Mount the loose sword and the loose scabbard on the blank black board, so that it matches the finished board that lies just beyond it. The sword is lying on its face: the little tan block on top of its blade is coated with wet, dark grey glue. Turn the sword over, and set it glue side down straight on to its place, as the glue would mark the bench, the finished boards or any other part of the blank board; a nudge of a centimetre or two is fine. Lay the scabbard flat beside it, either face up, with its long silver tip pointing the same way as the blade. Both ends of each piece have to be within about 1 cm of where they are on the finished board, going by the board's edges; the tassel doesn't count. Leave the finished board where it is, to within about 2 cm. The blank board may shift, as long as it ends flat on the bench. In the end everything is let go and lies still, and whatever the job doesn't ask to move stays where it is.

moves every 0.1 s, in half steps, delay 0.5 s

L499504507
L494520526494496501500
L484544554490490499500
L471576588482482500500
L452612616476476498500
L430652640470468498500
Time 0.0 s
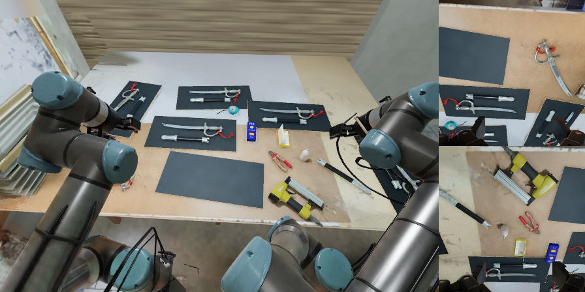C551 R608637368501589546400500503087 L422635372500588548400500500087

L403692651465464495500
L417660618473470495500
L394690615471468494500
L374720604470464493500
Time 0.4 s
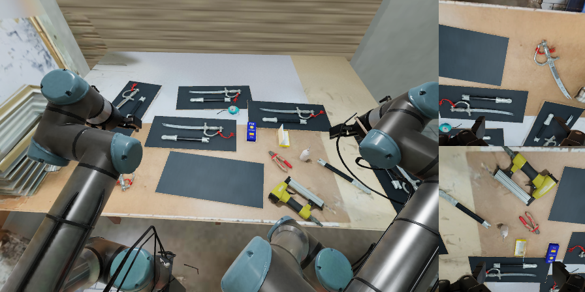C551 R608637368501589546400500503087 L419643381497591542400500494087

L395682579474472494500
L375714568472468493500
L361738551469466490500
L385694534476472491500
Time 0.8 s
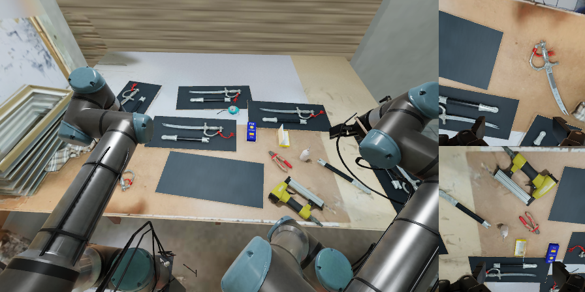C551 R608637368501589546400500503087 L408664397494596529402500480087

L375714518475470489500
L375720503476470488500
L377722488478470489500
L389706480481472489500
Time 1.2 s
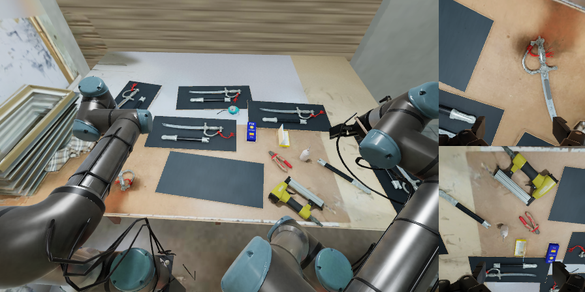C551 R608637368501589546400500503087 L394689406494598516406500467087

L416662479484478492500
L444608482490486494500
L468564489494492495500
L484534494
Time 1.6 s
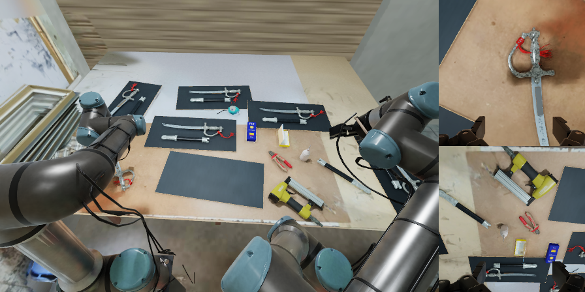C551 R608637368501589546400500503087 L379715407497600506410500456087

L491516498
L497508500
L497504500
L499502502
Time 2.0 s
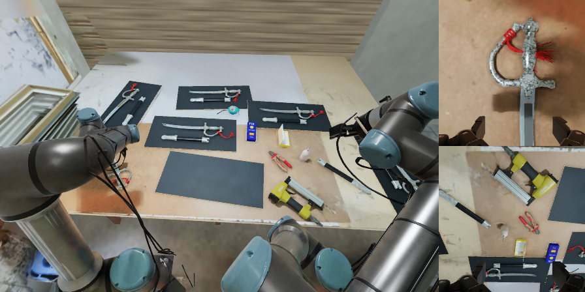C551 R608637368501589546400500503087 L371730405499600500413500450087

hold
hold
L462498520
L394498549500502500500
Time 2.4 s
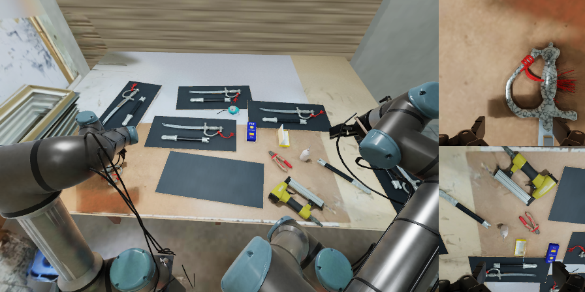C551 R608637368501589546400500503087 L370732405500600500414500449087

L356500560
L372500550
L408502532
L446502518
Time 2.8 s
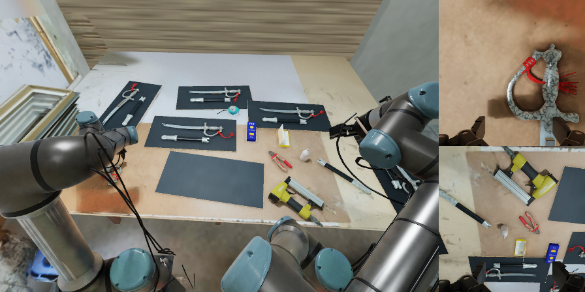C551 R608637368501589546400500503087 L370732405500600500414500449087

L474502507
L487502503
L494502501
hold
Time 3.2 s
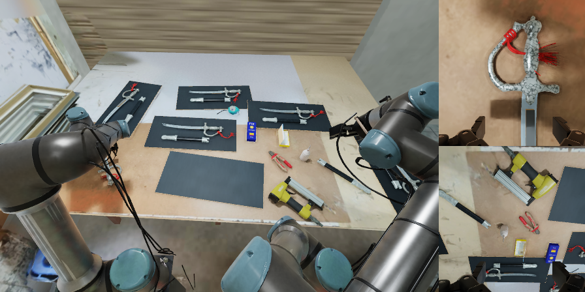C551 R608637368501589546400500503087 L355732411500600500414500450087

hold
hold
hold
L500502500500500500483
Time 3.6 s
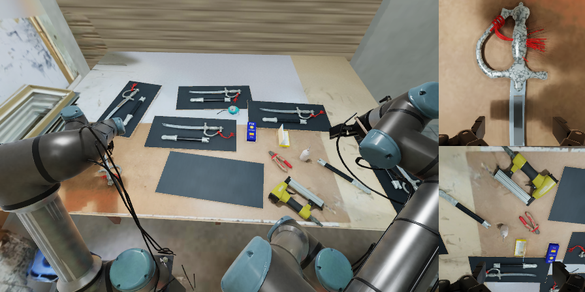C551 R608637368501589546400500503087 L352732412500600500413500450087

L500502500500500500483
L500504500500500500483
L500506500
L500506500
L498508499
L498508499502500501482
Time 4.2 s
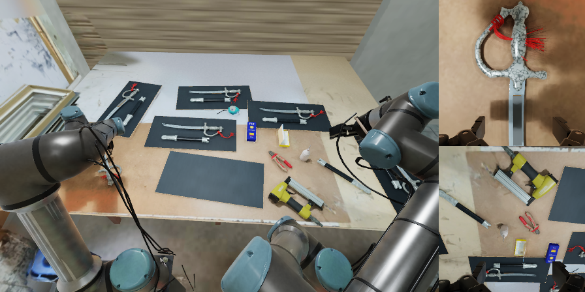C551 R608637368501589546400500503087 L352733412501600500413500450087

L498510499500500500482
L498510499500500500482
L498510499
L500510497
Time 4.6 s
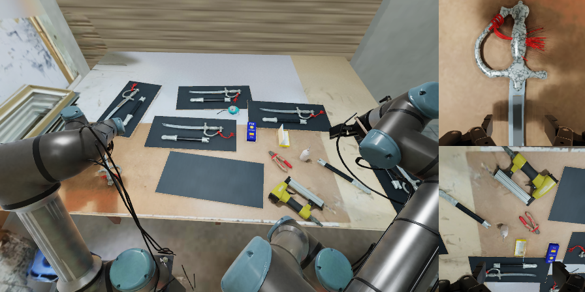C551 R608637368501589546400500503087 L352733412501600500413500450070

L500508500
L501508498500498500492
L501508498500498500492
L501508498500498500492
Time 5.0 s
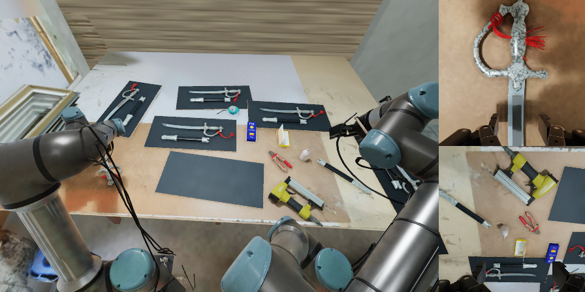C551 R608637368501589546400500503087 L352734412500600500413500450052

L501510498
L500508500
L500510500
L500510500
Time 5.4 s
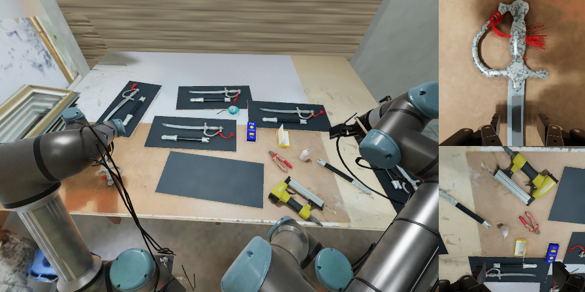C551 R608637368501589546400500503087 L352735412500600500414500450049

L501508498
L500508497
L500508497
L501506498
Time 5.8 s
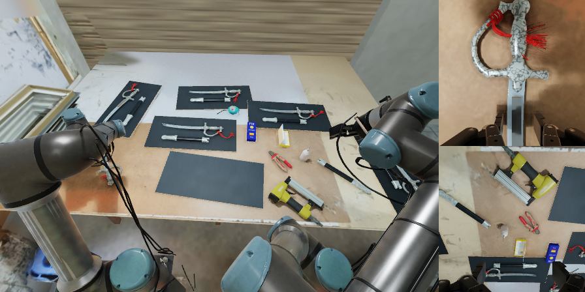C551 R608637368501589546400500503087 L351736412500600500414500449044

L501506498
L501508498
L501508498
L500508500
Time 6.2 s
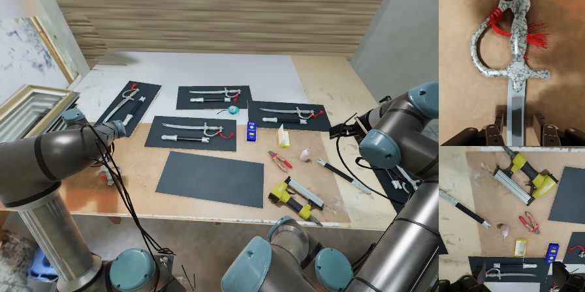C551 R608637368501589546400500503087 L351737412500600500414500449044

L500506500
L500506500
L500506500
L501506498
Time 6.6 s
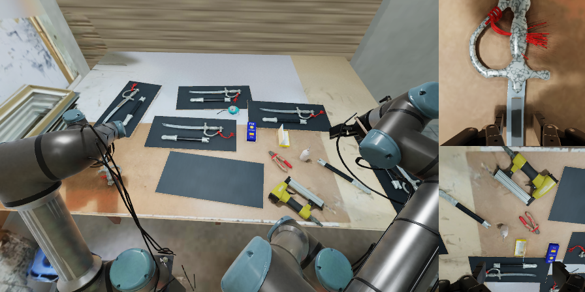C551 R608637368501589546400500503087 L351737412500600500414500449044

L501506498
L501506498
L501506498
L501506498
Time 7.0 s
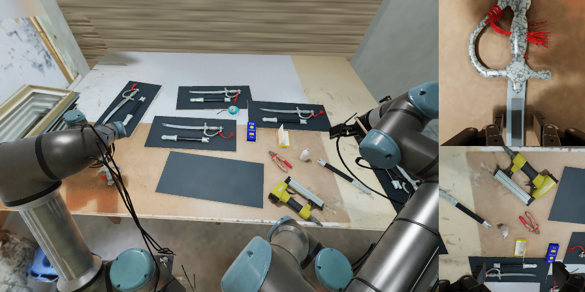C551 R608637368501589546400500503087 L351738412500600500414500449044

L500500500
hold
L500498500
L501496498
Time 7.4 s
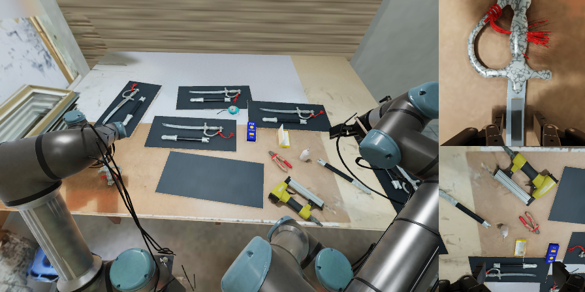C551 R608637368501589546400500503087 L351739412500600500414500449044

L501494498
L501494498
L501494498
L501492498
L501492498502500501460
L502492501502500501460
